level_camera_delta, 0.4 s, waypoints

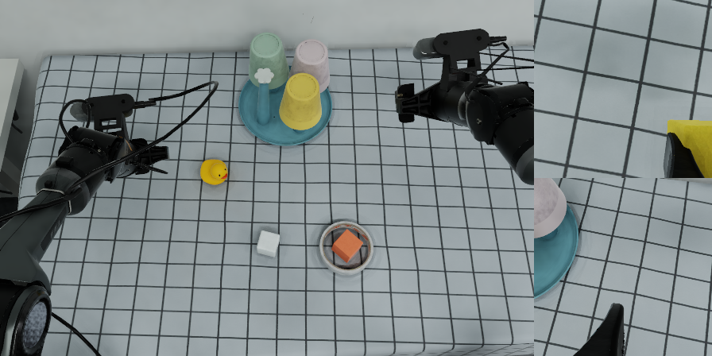R 248 662 441, -11 77 63, 99 1 16, 82. L -227 758 377, -5 90 43, 99 -1 12, 28. Camera 845, 0 91 41, 100 0 0

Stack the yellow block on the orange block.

R500500500500500500501 L662483438499519501495
